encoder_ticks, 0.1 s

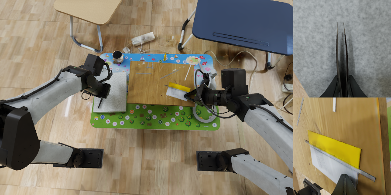R joints 12 72 40 -26 -38 37, 258 -153 119, 28 69 -67, -13 -67 -73, 0. L joints -16 96 56 -43 0 0, 295 225 37, 13 -4 -99, -27 -96 0, 11. Camera 53 6 715, 31 2 -95, 2 -100 -1
2179,2866,2498,1749,1614,2466,0,1865,3141,2688,1564,2047,2044,11

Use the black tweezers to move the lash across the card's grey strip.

2179,2866,2498,1749,1614,2466,0,1863,3172,2742,1487,2046,2042,10
